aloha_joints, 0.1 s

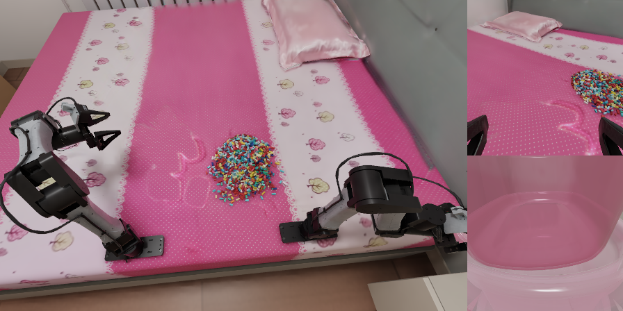R joints -101 94 24 70 0 1, -78 -723 239, -19 -98 0, -98 19 -2, 84. L joints 32 99 88 -80 76 91, 353 340 337, 52 -82 -24, -85 -53 0, 97. Camera -183 -38 919, 53 -3 -85, -9 -100 -2
[0.561, 1.732, 1.537, -1.389, 1.330, 1.591, 0.99, -1.762, 1.632, 0.419, 1.214, -0.001, 0.023, 0.86]

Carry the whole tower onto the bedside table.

[0.561, 1.732, 1.537, -1.389, 1.330, 1.591, 1.00, -1.817, 1.795, 0.482, 1.324, -0.007, 0.013, 0.81]
